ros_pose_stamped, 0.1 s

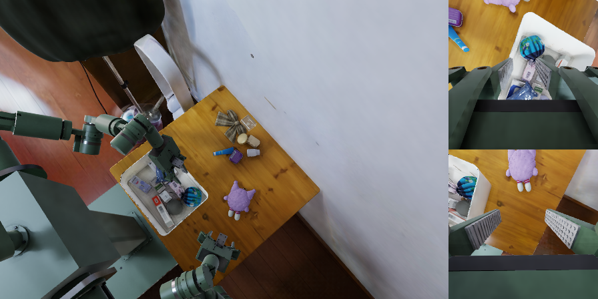R 368 -316 173, 23 11 -97, 42 -91 0, 78. L 397 -33 139, -3 -35 -94, -90 -39 17, 42. Camera 391 -299 1239, 18 21 -96, 77 -64 0
right_pose: {position: {x: 0.3684, y: -0.3159, z: 0.1726}, orientation: {x: -0.969, y: -0.212, z: -0.125, w: 0.028}}
right_gripper: {position: 0.0775}
left_pose: {position: {x: 0.3969, y: -0.0329, z: 0.1386}, orientation: {x: 0.830, y: -0.527, z: 0.085, w: 0.159}}
left_gripper: {position: 0.0423}

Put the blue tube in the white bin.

right_pose: {position: {x: 0.3684, y: -0.3159, z: 0.1726}, orientation: {x: -0.969, y: -0.211, z: -0.125, w: 0.028}}
right_gripper: {position: 0.0792}
left_pose: {position: {x: 0.4558, y: -0.0273, z: 0.1392}, orientation: {x: 0.884, y: -0.431, z: 0.129, w: 0.129}}
left_gripper: {position: 0.0440}
